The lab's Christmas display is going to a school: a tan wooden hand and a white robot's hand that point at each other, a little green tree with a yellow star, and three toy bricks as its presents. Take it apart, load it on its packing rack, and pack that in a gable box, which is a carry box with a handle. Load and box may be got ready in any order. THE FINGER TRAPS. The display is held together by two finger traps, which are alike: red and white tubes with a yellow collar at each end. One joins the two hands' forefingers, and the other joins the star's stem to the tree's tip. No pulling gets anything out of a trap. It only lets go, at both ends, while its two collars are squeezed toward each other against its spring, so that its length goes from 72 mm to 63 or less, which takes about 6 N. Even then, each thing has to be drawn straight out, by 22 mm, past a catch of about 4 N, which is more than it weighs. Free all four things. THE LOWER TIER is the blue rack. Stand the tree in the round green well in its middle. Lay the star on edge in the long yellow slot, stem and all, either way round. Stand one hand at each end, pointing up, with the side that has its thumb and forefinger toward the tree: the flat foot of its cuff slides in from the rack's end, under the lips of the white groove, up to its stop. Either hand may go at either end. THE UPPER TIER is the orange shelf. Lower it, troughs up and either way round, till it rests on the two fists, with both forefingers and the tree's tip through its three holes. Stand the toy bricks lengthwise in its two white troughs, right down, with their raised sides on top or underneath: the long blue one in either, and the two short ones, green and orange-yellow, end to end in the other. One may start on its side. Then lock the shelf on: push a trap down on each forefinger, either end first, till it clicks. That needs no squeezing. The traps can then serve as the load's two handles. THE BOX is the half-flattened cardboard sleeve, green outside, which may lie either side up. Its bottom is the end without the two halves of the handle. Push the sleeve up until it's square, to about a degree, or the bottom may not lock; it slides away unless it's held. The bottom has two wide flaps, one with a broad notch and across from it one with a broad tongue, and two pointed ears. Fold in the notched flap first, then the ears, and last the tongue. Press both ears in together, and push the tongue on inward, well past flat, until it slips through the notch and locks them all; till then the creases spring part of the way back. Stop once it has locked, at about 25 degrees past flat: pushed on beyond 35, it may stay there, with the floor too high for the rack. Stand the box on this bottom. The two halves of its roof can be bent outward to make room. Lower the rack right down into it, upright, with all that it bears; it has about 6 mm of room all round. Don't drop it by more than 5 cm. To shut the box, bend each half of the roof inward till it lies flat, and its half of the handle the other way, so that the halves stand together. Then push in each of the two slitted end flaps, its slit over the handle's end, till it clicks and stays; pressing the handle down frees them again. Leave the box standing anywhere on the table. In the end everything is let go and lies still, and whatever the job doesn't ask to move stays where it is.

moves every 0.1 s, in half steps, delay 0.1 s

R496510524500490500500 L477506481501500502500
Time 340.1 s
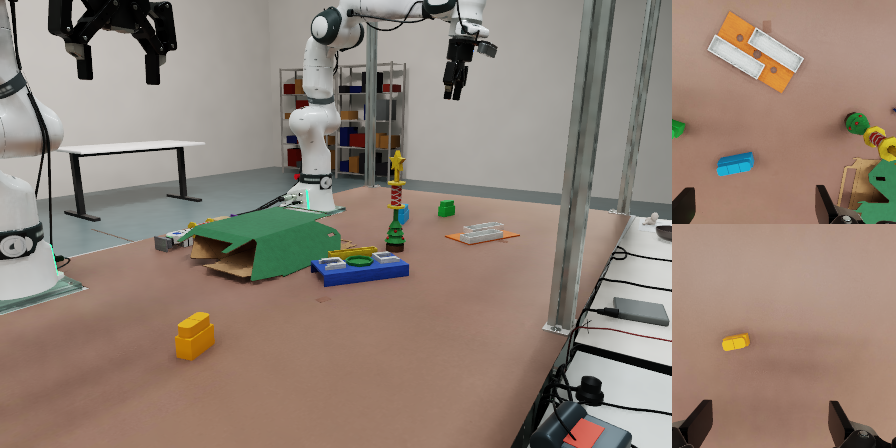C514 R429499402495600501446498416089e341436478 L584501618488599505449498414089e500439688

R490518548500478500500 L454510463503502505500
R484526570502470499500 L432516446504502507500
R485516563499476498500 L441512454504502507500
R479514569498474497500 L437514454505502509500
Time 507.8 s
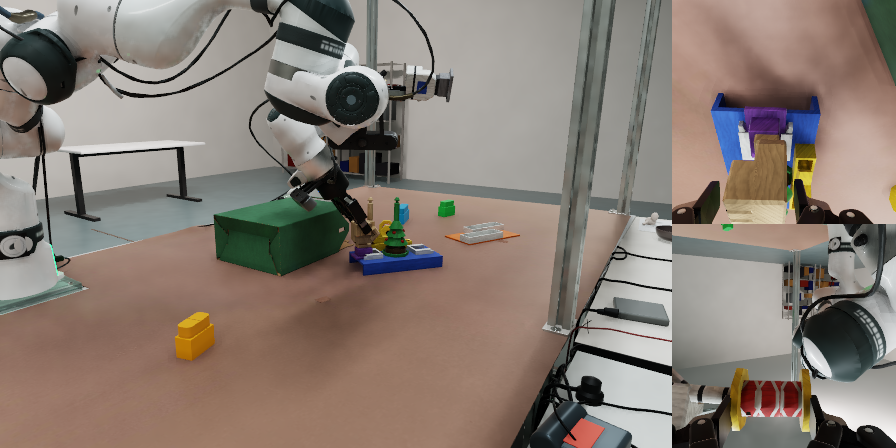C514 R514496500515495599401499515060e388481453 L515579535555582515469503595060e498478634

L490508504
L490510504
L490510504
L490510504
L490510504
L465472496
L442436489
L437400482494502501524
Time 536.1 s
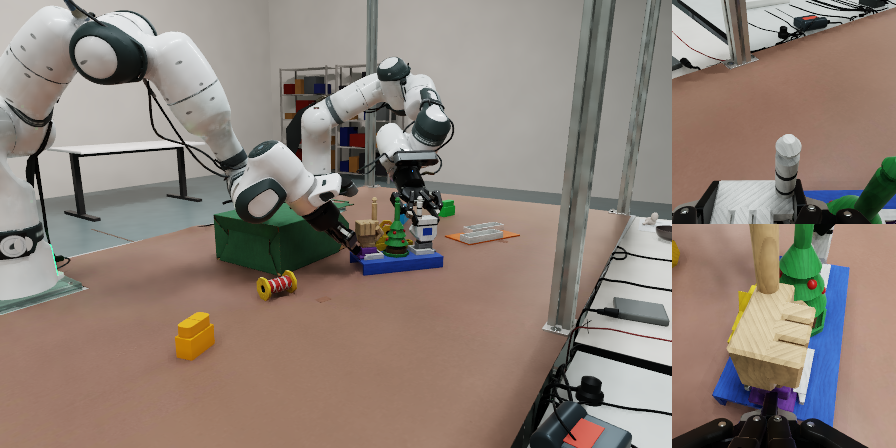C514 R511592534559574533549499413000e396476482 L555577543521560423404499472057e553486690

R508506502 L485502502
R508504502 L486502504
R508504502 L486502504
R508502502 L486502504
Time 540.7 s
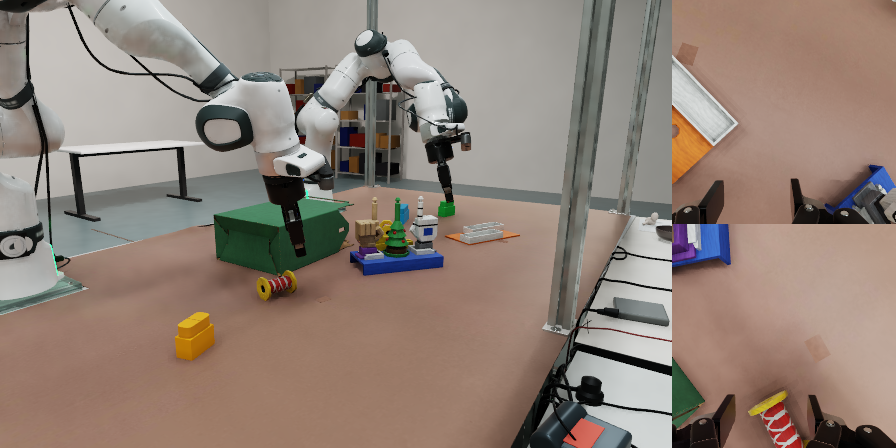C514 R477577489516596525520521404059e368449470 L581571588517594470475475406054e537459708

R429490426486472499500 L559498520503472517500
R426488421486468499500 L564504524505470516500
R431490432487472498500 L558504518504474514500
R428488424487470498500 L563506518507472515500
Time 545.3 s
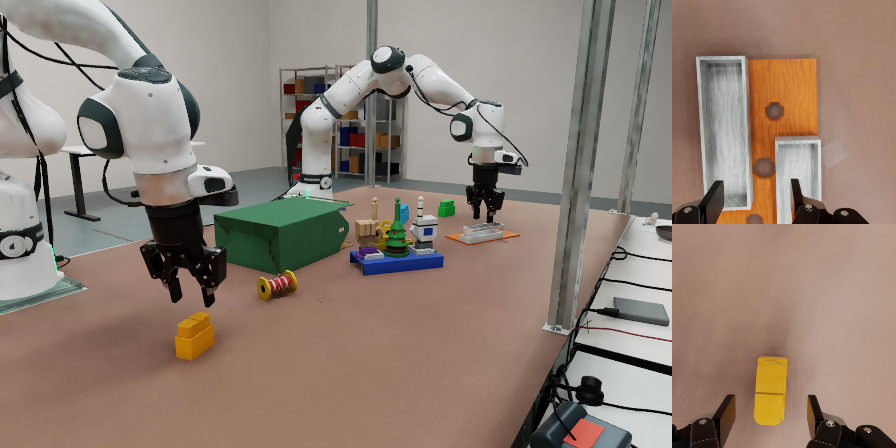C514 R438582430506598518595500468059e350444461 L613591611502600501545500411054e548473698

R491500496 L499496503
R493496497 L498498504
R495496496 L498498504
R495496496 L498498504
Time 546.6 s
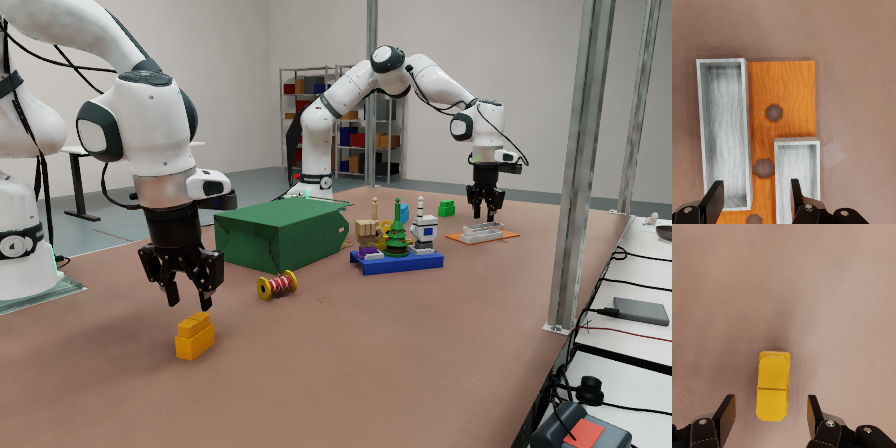C514 R437583429505599516595500468059e350444461 L613591611503600502545500411054e548473698

R495494499 L495502503
R495494499 L497524502
R495494499 L497544499500498500500
R495494499 L499556498
R496496500 L498562492498496501500
R496496500 L497556488
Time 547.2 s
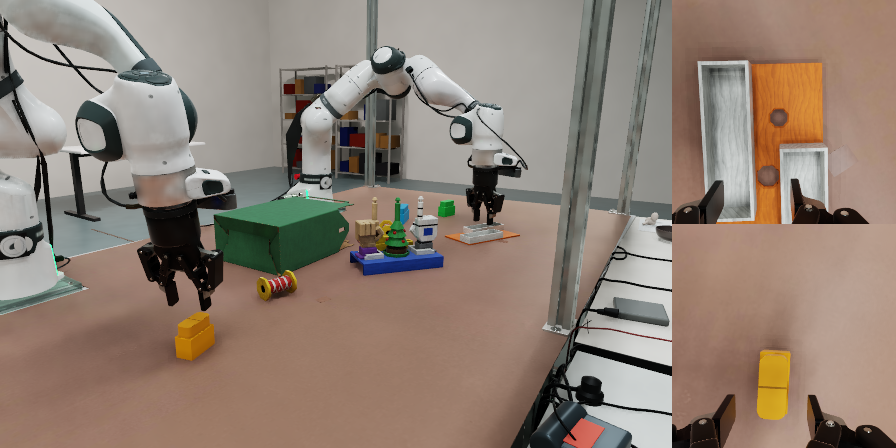C514 R437583429505599515595500467059e350443462 L613594612503600503545501411054e549474698

L498548485498494501500
L502536485497494499500
L504528484
L505520485
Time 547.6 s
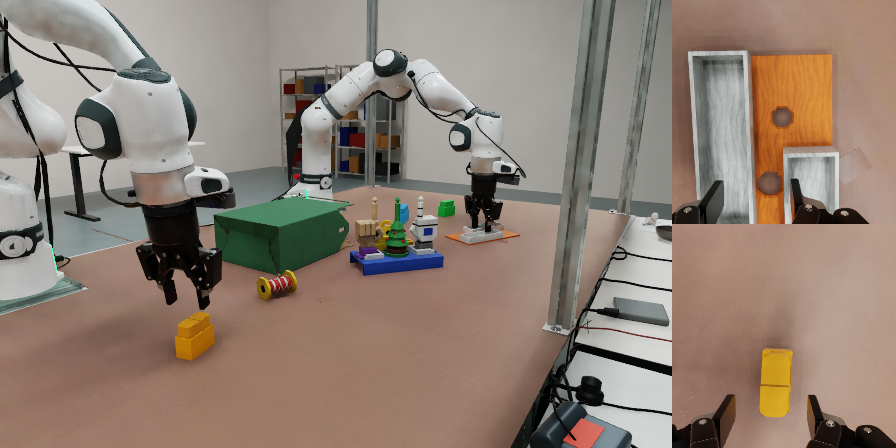C514 R436582429505599515595500467059e350443462 L612599612502600502545501411054e550476697

L505516485
L503516486
L503516486
L503516486498496501460
L503516486498496501460
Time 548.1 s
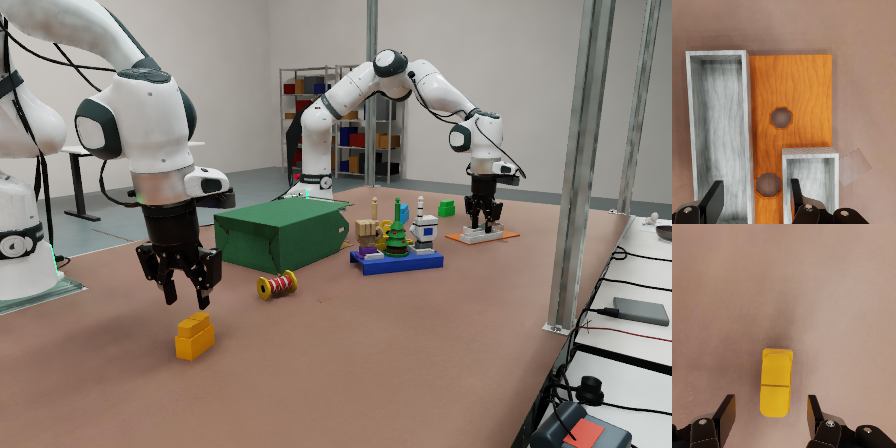C514 R436582429505599515595500467059e350443462 L612600612503600502546501411054e550476697

L503516486498496501460
L503516486498496501464
L503516486498496501470
L503516486498496501470
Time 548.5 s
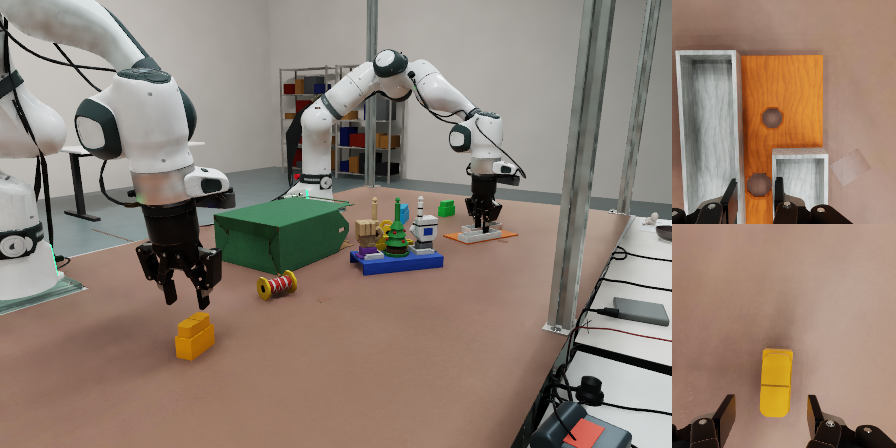C514 R436582429505599515595500467059e350443462 L613600612503600502546501411030e550476697

L502516487498498501470
L499516491
L498516492
L498516492
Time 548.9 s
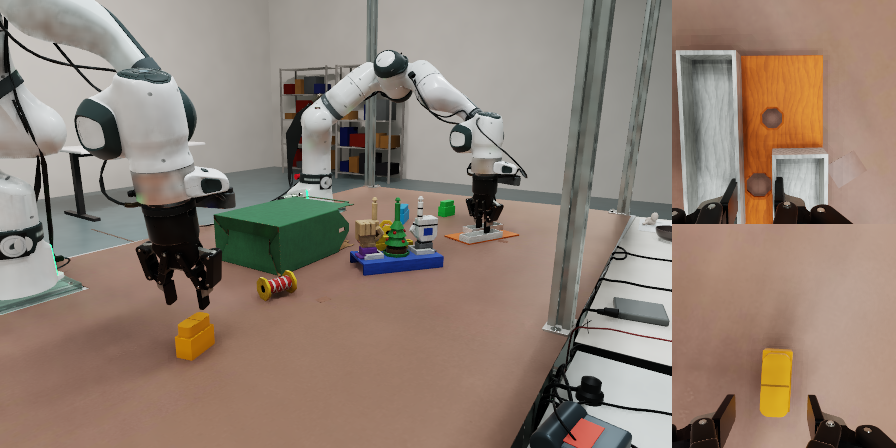C514 R436582429505599515595500467059e350443462 L613600611503600502547500411030e550477697

L498516492
L494474490
L490434487
L467404469
L443382457501502502490
L419374448e442418482
L404374446504504502490e433412475
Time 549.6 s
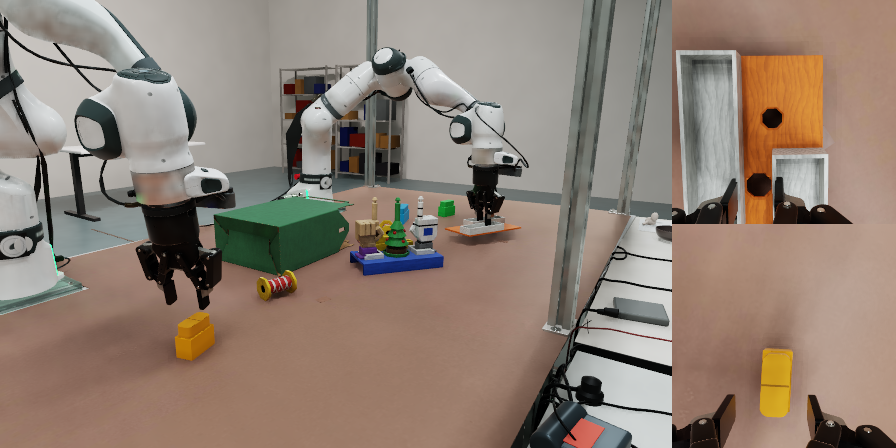C514 R436582429505599515595500467059e350443462 L611590604503600499546498411030e548474696

L395380447505504501490
L392384449507504500490
L392388449508504502490
L392390449507504503490
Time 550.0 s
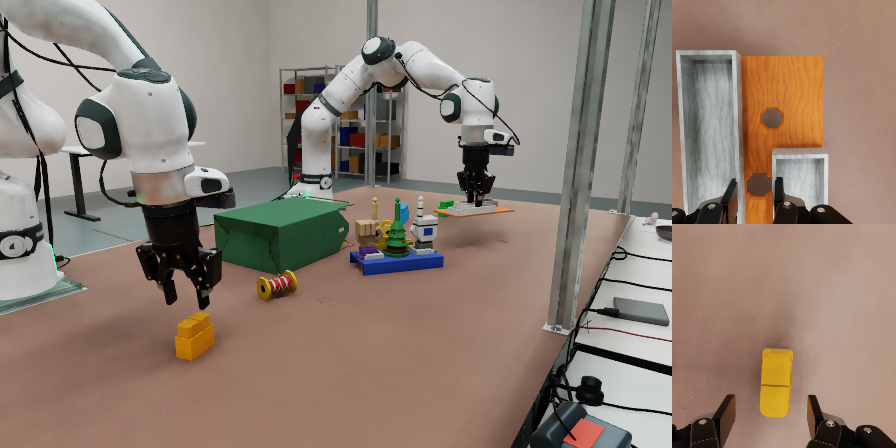C514 R436582429505599515595500467059e350443462 L598573591503600499543497410030e542465691

L393398448505504501490
L396402444505504501490
L406416450505504501490
L415428453504504502490e449464466
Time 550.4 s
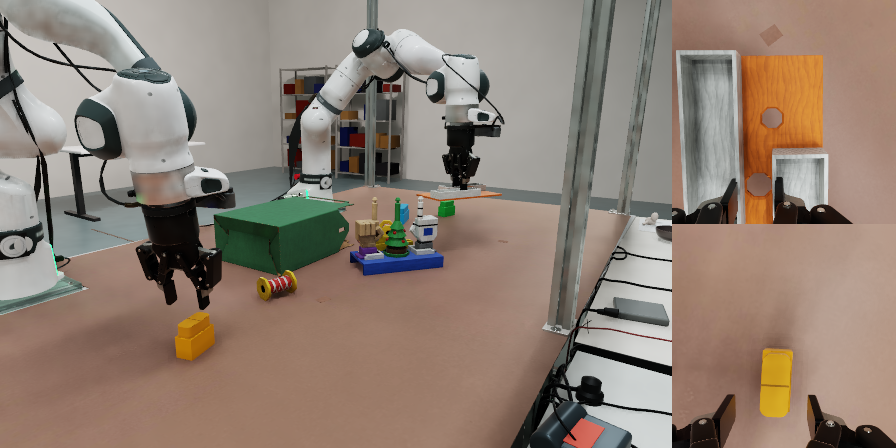C514 R436582429505599515595500467059e350443462 L583560580504600500539498408030e535460687

L422438456e454470467
L446454477
L449460477504500502490
L446460472504502502490
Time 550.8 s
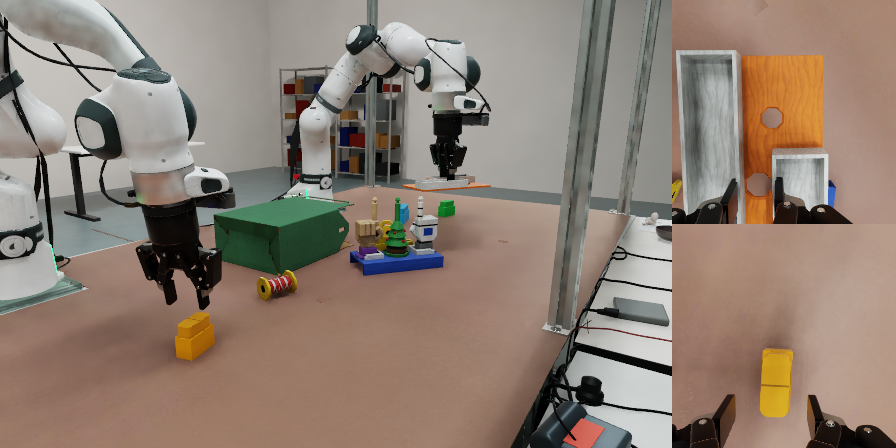C514 R436582429505599515595500467059e350443462 L572553571504600499537498407030e531457682

L436458464505502504490
L447462474
L441464468504502502490
L438468463502504503490
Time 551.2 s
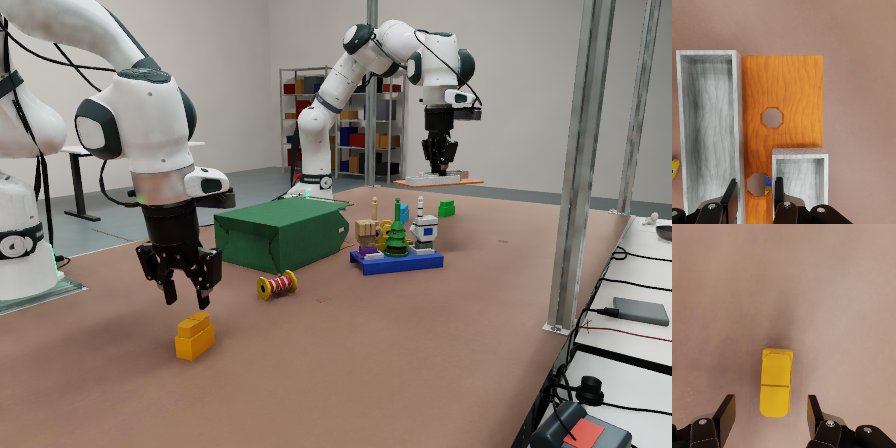C514 R436582429505599515595500467059e350443462 L565549565504600500535498406030e529457678

L429468457503504505490
L444474469503502505490
L439476462503502505490
L438480456503502505490
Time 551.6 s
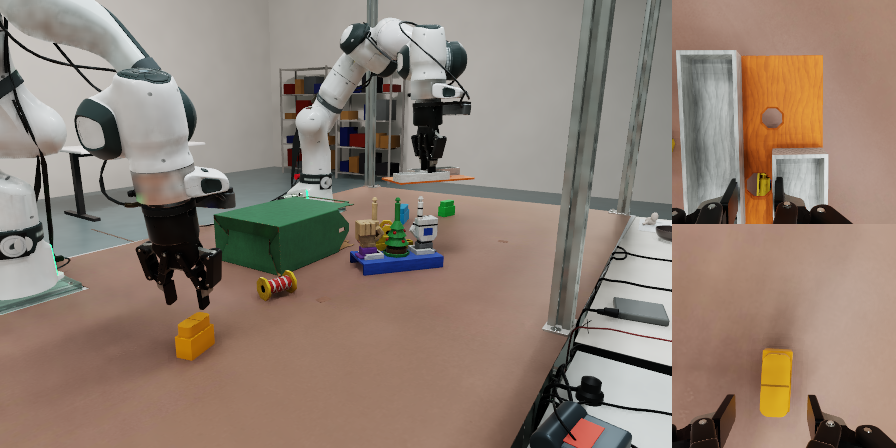C514 R436582429505599515595500467059e350443462 L556546558505600500532498405030e527457674

L431482448503504505490
L444484459503504505490e482508462
L442486456503504505490e479510459
L441486454503504505490
